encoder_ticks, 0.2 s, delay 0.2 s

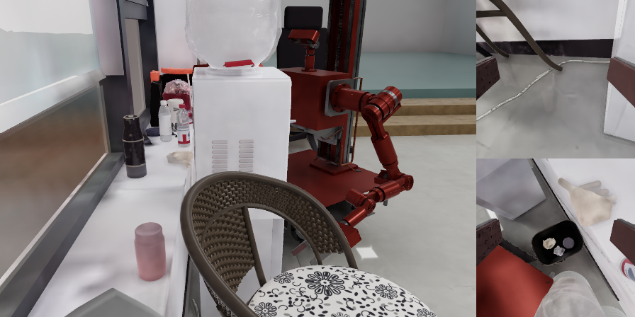R joints 58 60 -38 -96 135 57 19, 382 -251 648, 36 32 -88, 49 -86 -11, 94. L joints -62 -81 87 -116 -15 18 20, 448 483 274, 94 -6 -35, -14 -97 -22, 94. Camera 1178 1181 969, -53 -78 -34, -83 56 0
2707,2732,1611,960,3580,2701,2268,94,1348,1123,3040,730,1872,2254,2280,94

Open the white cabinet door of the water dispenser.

2598,2736,1637,1020,3559,2693,2114,93,1495,1160,3168,730,1840,1886,2331,94
